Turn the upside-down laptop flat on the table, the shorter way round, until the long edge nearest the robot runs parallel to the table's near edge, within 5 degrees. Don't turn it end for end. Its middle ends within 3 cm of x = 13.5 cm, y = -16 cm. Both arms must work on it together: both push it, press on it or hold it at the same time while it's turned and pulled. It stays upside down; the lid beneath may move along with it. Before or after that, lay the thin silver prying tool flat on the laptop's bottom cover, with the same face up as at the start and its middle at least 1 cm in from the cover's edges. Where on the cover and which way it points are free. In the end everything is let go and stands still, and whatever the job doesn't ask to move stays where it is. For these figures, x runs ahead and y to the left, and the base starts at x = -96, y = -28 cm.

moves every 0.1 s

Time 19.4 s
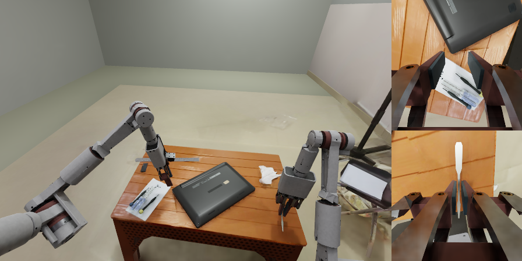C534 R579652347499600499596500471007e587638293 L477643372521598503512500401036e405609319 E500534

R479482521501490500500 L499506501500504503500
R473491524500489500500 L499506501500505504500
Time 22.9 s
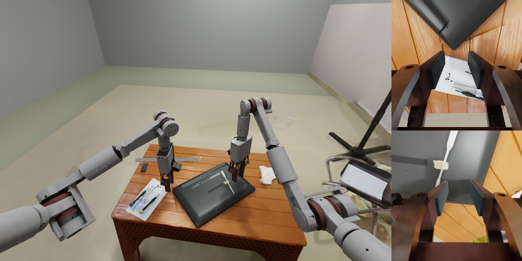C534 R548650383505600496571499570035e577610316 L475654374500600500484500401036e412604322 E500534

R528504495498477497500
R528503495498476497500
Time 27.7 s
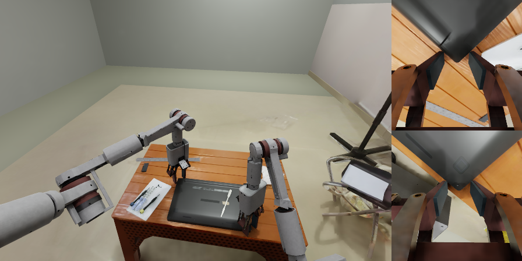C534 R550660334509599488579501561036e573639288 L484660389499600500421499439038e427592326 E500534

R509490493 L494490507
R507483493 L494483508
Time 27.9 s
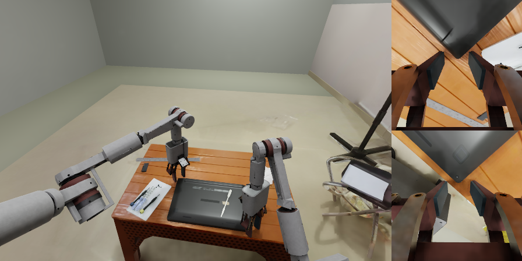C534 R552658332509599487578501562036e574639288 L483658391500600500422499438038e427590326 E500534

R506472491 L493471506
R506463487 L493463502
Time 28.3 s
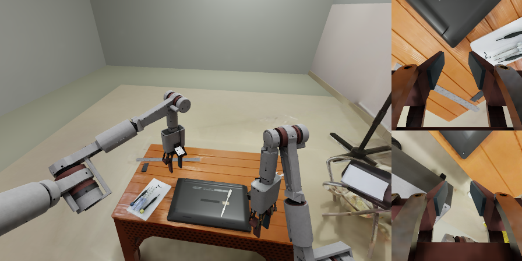C534 R555643324509599486578502562036e575635294 L480643389499600499422499438038e424585328 E500534

R504475478 L493474491
R501490492e503497505 L498489497e497503500
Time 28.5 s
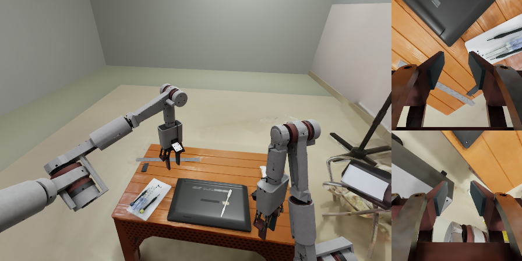C534 R555638320509599487578501562036e576633296 L478638388499600499422499438038e422584328 E500534

Re506499503 L500498499e501503499
Re506499503 Le500502500
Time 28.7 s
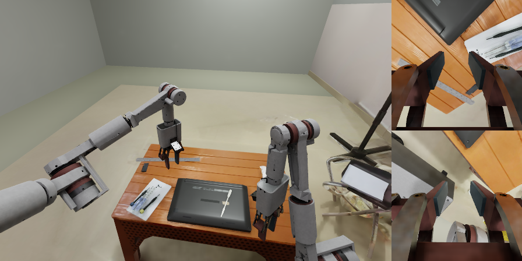C534 R555638320509599487578501562036e577633297 L478637388500600500422500437038e422584328 E500534

Re507500502 Le500501500
Re507499503 Le499501500
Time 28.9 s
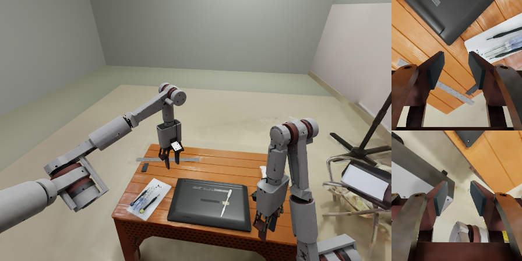C534 R555638319509599487578501562036e578633298 L478637388500600500422500437038e422584328 E500534

Re506499502 Le499501500
Re507499503 Le499501500
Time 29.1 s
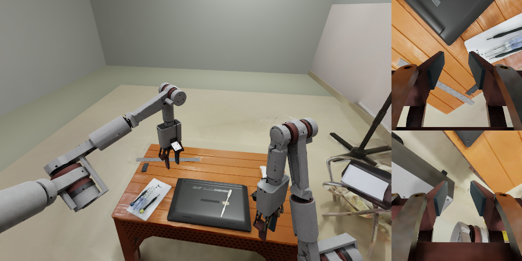C534 R555638320509599487578501562036e579633298 L478637388500600500422500437038e422584328 E500534

Re509499504 Le499501500
Re509499504 Le499501500
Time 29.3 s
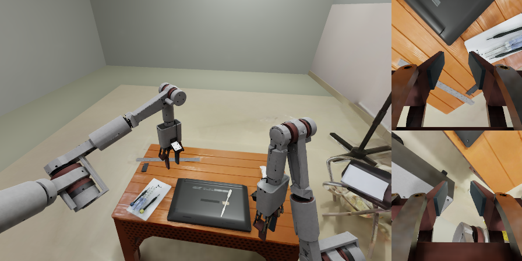C534 R555638320509599487578501562036e580633299 L478637388500600500422500437038e422584328 E500534

hold
hold
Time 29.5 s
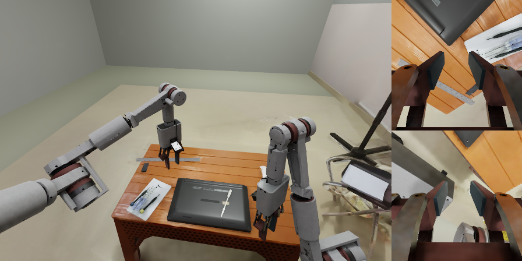C534 R555638320509599487578501562036e580632299 L478637388500600500422500437038e422584328 E500534

hold
hold
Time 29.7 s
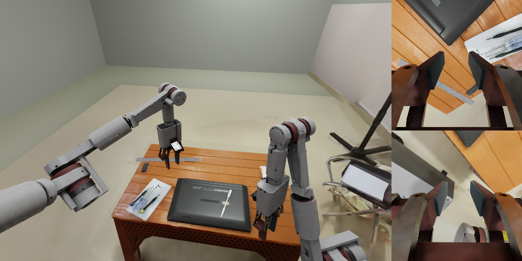C534 R555638320509599487578501562036e581632299 L478637388500600500422500437038e422584328 E500534

hold
hold
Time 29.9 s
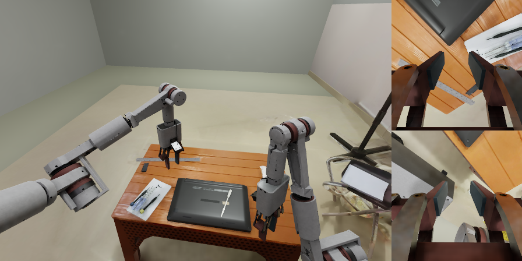C534 R555638320509599487578501562036e581632299 L478637388500600500422500437038e422584328 E500534

hold
hold
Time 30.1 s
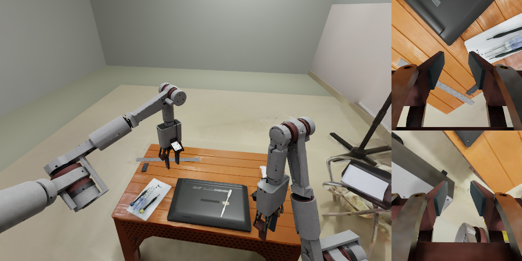C534 R555638320509599487578501562036e581632299 L478637388500600500422500437038e422584328 E500534

hold
hold
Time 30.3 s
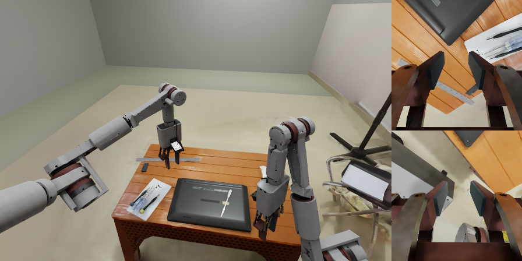C534 R555638320509599487578501562036e581632299 L478637388500600500422500437038e422584328 E500534

hold
hold
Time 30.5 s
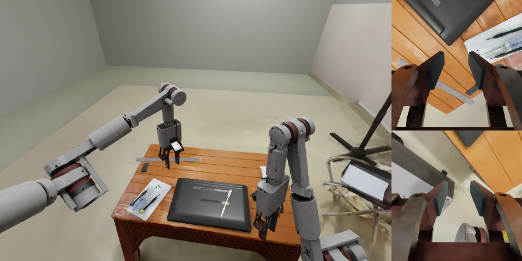C534 R555638320509599487578501562036e581632299 L478637388500600500422500437038e422584328 E500534

hold
hold
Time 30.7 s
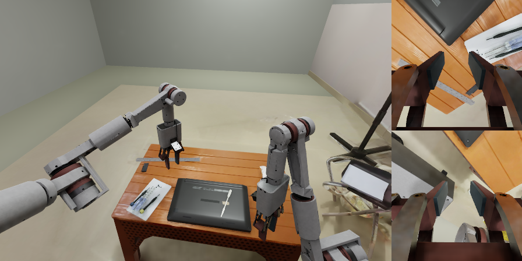C534 R555638320509599487578501562036e581632299 L478637388500600500422500437038e422584328 E500534

hold
hold
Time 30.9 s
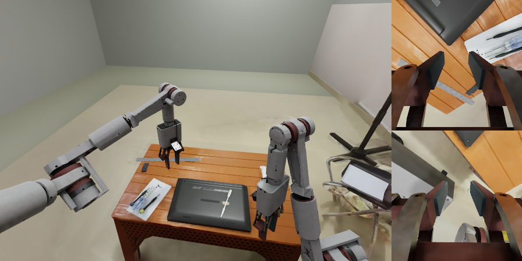C534 R555638320509599487578501562036e581632299 L478637388500600500422500437038e422584328 E500534

hold
hold
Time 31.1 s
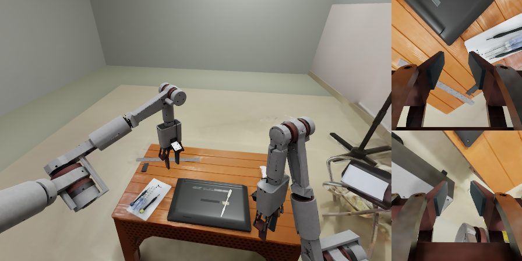C534 R555638320509599487578501562036e581632299 L478637388500600500422500437038e422584328 E500534

done
